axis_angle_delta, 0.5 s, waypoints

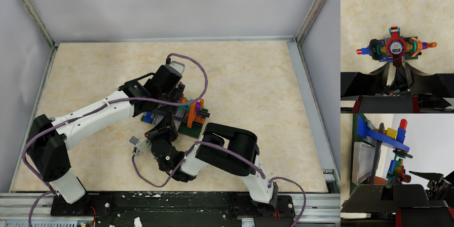R 294 10 113, 98 19 -12, 6 31 95, 0. L 311 3 169, 61 -27 -75, -41 -91 0, 48. Camera -167 -35 953, 49 4 -87, 1 -100 -4

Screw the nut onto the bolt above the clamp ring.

right position: 0.0 0.0 0.1; rotation: 0.57 -0.02 -0.82 0.7
left position: 0.3 0.1 -0.3; rotation: 0.34 0.83 0.43 6.0; gripper: 3.6
